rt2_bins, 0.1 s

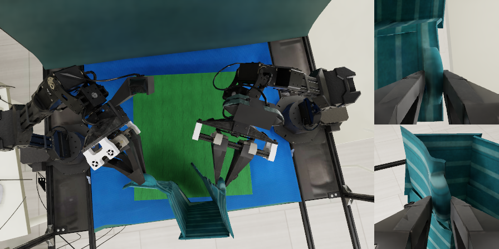R -181 -45 571, -90 39 -21, 39 92 4, 12. L -153 100 595, -84 -47 -28, -36 9 93, 12. Camera -160 19 1050, 19 -3 -98, -13 -99 0

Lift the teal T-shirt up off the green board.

0 128 129 127 128 128 128 255 128 128 128 128 128 128 255
